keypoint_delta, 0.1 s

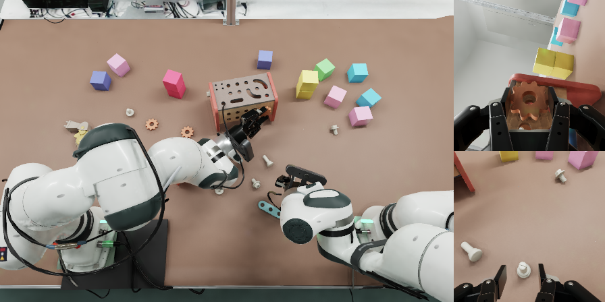R 245 948 240, 22 79 57, 94 -1 -35, 45. L 141 923 494, 77 -8 63, 20 97 -12, 51. Camera 1040, 0 94 35, 100 0 0

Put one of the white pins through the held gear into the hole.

R487517474507477523499479528 L505503502490460507507539497
